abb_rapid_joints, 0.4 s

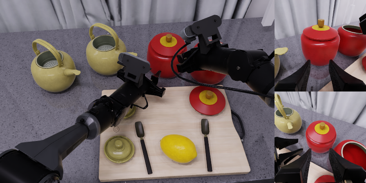R joints 13 99 -84 15 27 -22, 490 -147 148, 73 31 -61, 41 -91 2, 39. L joints -34 121 -84 9 -16 -9, 507 -55 71, 77 -56 -30, -58 -81 1, 39. Camera 15 32 641, 59 -5 -80, -9 -100 0
T_ROB_R: MoveAbsJ [13.2,98.6,-83.6,15.3,26.7,-21.7], vmax, fine, tool0;
T_ROB_R: g_MoveTo 39.2;
T_ROB_L: MoveAbsJ [-33.7,121.5,-84.3,9.4,-16.5,-8.6], vmax, fine, tool0;
T_ROB_L: g_MoveTo 38.8;

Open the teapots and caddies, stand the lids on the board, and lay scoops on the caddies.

T_ROB_R: MoveAbsJ [10.5,108.1,-103.0,21.9,39.6,-29.8], vmax, fine, tool0;
T_ROB_R: g_MoveTo 39.8;
T_ROB_L: MoveAbsJ [-33.7,121.5,-84.3,9.2,-16.6,-8.4], vmax, fine, tool0;
T_ROB_L: g_MoveTo 39.7;
